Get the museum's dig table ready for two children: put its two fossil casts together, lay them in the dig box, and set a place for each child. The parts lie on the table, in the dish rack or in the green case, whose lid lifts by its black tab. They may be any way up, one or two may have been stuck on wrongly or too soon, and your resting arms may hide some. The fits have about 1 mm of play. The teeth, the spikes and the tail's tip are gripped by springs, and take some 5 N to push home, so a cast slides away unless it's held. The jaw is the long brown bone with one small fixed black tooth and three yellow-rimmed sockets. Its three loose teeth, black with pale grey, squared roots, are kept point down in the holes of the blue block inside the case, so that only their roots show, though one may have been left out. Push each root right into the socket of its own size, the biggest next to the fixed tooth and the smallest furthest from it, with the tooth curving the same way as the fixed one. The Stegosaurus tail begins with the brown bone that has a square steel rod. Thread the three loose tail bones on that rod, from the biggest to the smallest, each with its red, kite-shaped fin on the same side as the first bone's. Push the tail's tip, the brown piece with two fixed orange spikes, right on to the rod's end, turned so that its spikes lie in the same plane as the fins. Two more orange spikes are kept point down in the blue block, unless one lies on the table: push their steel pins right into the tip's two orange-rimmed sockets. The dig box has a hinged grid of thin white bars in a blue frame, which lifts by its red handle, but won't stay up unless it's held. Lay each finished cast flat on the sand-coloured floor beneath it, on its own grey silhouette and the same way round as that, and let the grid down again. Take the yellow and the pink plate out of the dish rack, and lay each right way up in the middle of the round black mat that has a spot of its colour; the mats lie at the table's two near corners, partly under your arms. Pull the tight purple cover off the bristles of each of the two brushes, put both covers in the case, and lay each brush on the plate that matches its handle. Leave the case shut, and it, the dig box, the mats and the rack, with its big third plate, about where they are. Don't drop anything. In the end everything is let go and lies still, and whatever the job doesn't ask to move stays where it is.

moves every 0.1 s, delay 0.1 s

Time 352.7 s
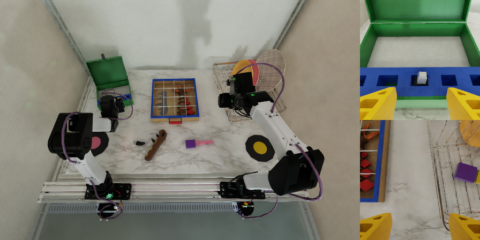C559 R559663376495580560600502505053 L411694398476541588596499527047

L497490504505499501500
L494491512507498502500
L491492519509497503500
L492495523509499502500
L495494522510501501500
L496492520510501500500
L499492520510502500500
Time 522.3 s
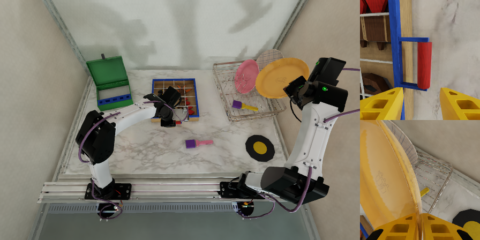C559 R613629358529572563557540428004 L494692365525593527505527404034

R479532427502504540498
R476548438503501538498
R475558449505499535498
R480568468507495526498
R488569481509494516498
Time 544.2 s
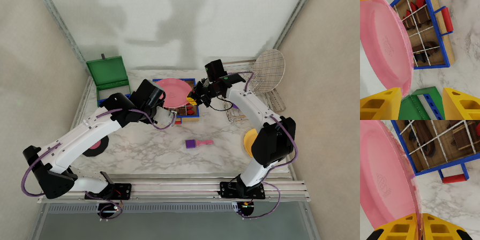C559 R512661373436574520565567463003 L481649353527579556470562427038

R500495497503498500498 L498498508
R500495497503498500498 L498500508
R500495497503498500498 L498500508
R500495497503498500498 L498500508
R500495497503498500498 L498500508
R500495497502498500498 L498500508
R500495497 L498500508
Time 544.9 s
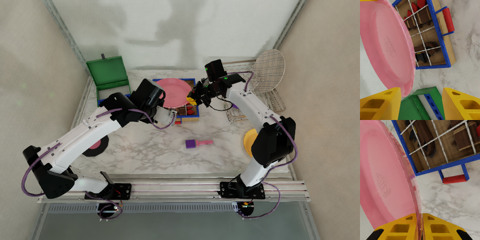C559 R512661373435574520565567464003 L481648353527578556470562428038

R500496498 L498500507
R500497498 L498500504
R500497498 L499499502
R500497498
R500497498
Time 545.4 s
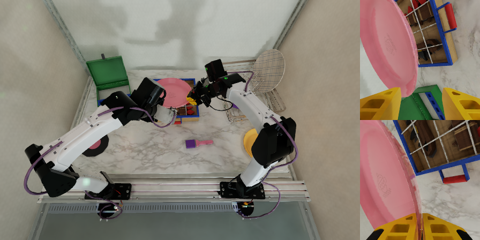C559 R512660373435574520565567465003 L481649355525578557470562428038

R500497498
R501497498
R501497498
R501498498
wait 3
R500500500 L502512505498501501500
L503524510496502503500
L505527513496502502500
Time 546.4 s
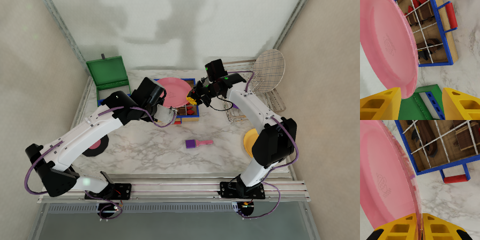C559 R512660373435573521565568466003 L480649355524579557469561427038

L508526514497503501500
L510521511499503499500
L511519510500503497500
L511519509500502497500
R500502499 L511519509499502497500
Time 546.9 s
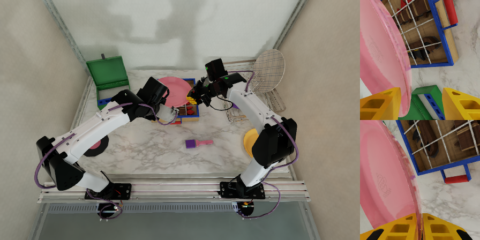C559 R511659373435573521565568466003 L481657360520581555466558426038

R500503499 L510515507499501496500
R501503499 L508512504499500495500
R501503499 L506509501499501496500
R500503499 L506508500499502496500
R500503499 L507501501500502496500
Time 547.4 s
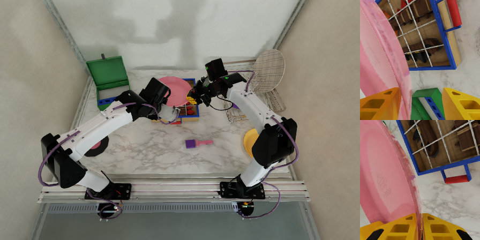C559 R511659373435573521565568466003 L482659362520581555467559426038

R500503499 L507494502502502495500
R501503499 L507494502502502495500
R501503499 L507494502502502495500
R501503499 L507494502502502495500
R500503499 L507494502502502495500
R500503499 L507494502502502495500
R500503499 L506495501501502495500
R500503499 L504496500501501497500
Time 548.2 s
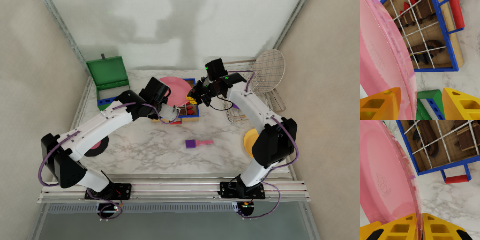C559 R511659373435573521565568466003 L483658363522580556467560427038

R500503499 L502498499
R500503499 L501498499
R500502499 L501498498
R500502499 L501499498
R500502500 L501499498
L501499498
L501499498
L501499498
L500499498
L500499498
L500499498
L500499498
L500499499500500499491
L500500500500500500491
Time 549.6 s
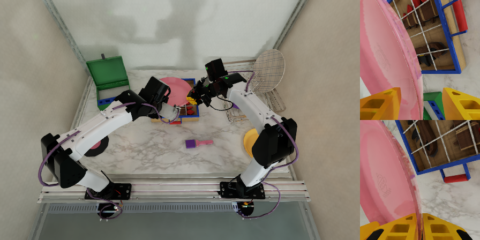C559 R512659373435573521565568466003 L484658364524579556468561428037

L500500499500500500482
L500500499500500500482
L500500499500500500484
R500502500 L500500499500500500488
L500500499500500500491
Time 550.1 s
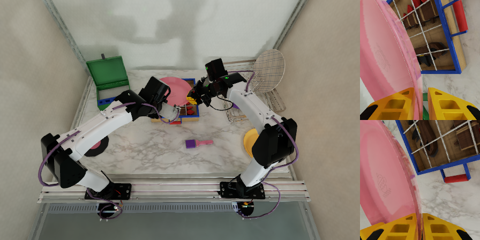C559 R512659373435573521565568466003 L484657364524579557468561428008

hold
hold
R500502500
hold
hold
R500502500
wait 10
R500502500500500500516
R500502500501500500516
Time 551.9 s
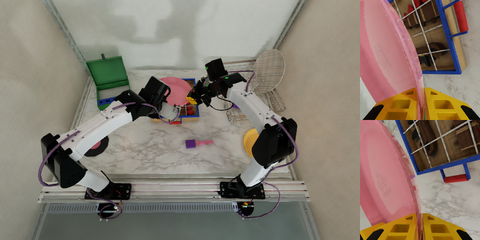C559 R512659373435573521565568466005 L484657364524579557469561428005

R500502500501500500512
hold
hold
hold
R517475497505499500500 L498501498
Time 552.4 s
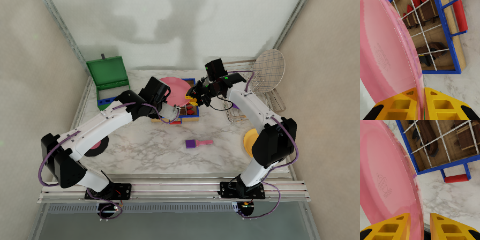C559 R511659373435573521565568466018 L484658364524579557468561428004

R532448493510498501500 L497504496498500500497
R532457488509490497500 L498503496
R529470484507484493500 L500501498
R514497472505473486511 L494503496501494500497
R505519465503465479511 L486505494503488500497
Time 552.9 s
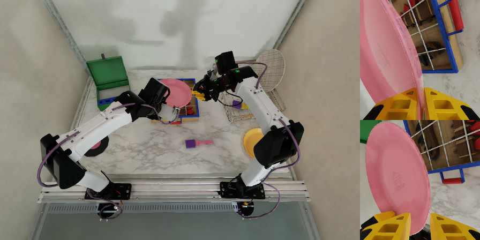C559 R518650374435573522569569478021 L483659362523580555468560427004

R502532465503461477511 L466514488503475501497
R501535464503458476506 L452518485504465502497
R506530465505458476510 L441521484505458503497
R509525469507458477507 L435522483505455504497
R511524470507457477510 L432522485506452504497
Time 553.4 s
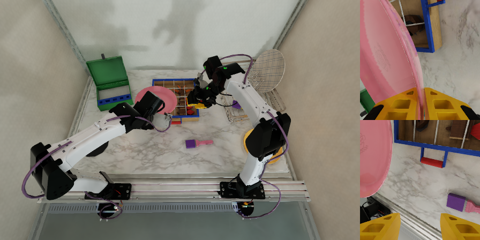C559 R516661364447585498583552518039 L468667355503581559488559420004

R512525470506457476506 L430521485507451504497
R514529469504457475509 L430519485508451504497
R517532467503457474507 L430518484509451505497
R518530469503457474510 L430520482508452506497
R518529471504457474506 L431523480507453508497
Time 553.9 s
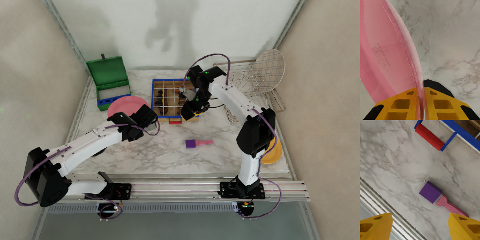C559 R513672355475596486568528568056 L443678347467579552533561428004

R515529478506458475509 L431523478506453509497
R511529484508458477507 L432522477506454510497
R511528486509459477510 L433522475504454510497
R511527487509459477507 L434522473503456511497
R511526488510459476509 L443523479505460509497
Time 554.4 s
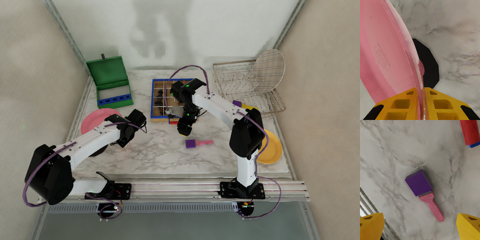C559 R511682347500599488533511594070 L422688340444576532563564456004

R511525489510459476506 L452525484506466508497
R513529493509465479507 L468525491505478508497
R514531497508470481500 L481524498505487507497
R518531506506482486500 L489518502503494507497
R520529512505491489500 L491512503502497507497
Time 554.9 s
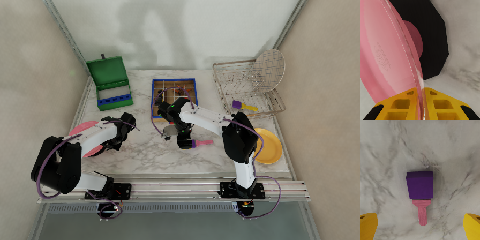C559 R511694340521598501491501600081 L410698334435575513573566482004

R518521512504496492500 L491505502501499508497
R515514510503498493500 L491502500499499508497
R514506508503500494500 L490500498498499509497
R515502507503502493500 L490500497498498509497
R517500504502501493500 L493498501499499506497
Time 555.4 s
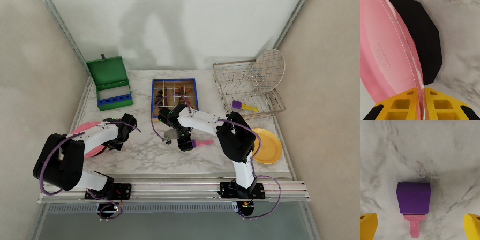C559 R511702342522597505485498599081 L410701336436575514574566484004

R517500504501500492500 L497496505500500503497
R513501497499501493500 L497496504499500504497
R508501492498501495500 L497496504499500504497
R508501492498501495500 L496496503499500504497
R510501494498502495500 L496496503499500504497
R511501495498502494500 L497496503499500504497
R511501494498502494500 L496496503499500504497
R511501494498502494500 L496496503499500504497
R511501494498501494500 L496496503499500504497
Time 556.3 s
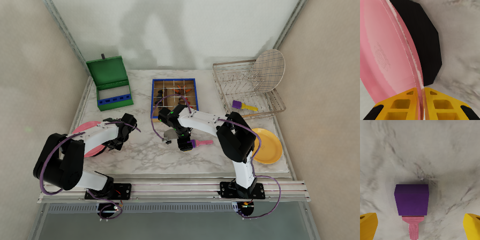C559 R511702342522597506486497599081 L410701336436575515574566485004

R511500494498501494500 L496496503499500504497
R511500495498501494500 L496496503499500504497
R511501495498501494500 L496496503499500504497
R511501495498501494500 L496497502498500504497
R511500495498501494500 L496498499498500504497
R511500495498501494500 L496498498498500503497
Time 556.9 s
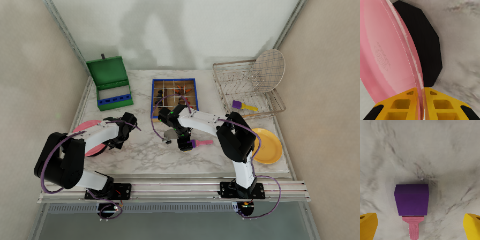C559 R511702342522597506486497599081 L410701337436575515574566485004

R511500494498501494500 L496498497498500503497
R511500494498501494500 L496498497498500503497
R511500495498501494500 L492510493498500505497
R511500494498501494500 L488522489498500507497
R511500495498501494500 L488530489499500506497
R511500495498501494500 L490532489499500505497
